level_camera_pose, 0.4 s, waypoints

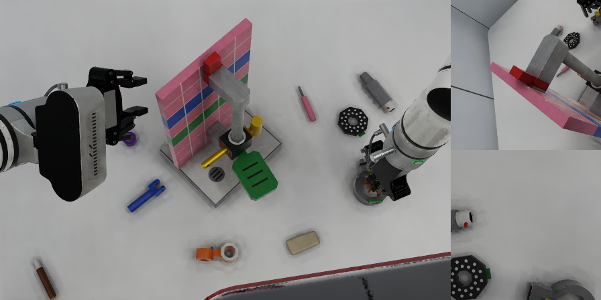R 231 788 249, -1 100 0, 40 1 -92, 8. L -111 595 297, 49 67 56, -2 65 -76, 30. Camera 831, 0 93 36, 100 0 0
R558697312499600500540501408008 L472649324549567556498565424030

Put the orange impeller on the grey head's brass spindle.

R558698312499600500540501408000 L472649324548568556497565424031
